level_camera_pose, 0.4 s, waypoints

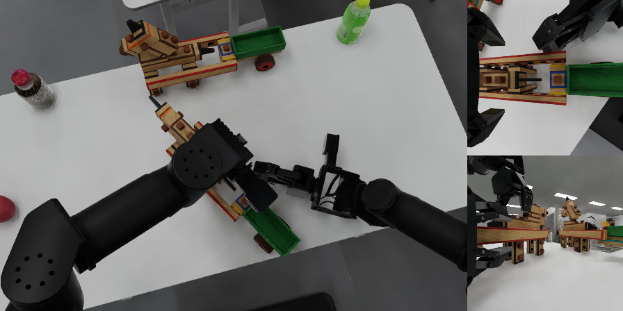R 55 964 242, -96 0 27, 0 100 0, 49. L -40 921 244, -12 98 13, -72 0 -69, 106. Camera 1045, 0 96 28, 100 0 0
R514741310404500527500600500049 L490730311488598513428500431106

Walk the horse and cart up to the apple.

R516741311404500527500600501049 L489735311490599510428500430107
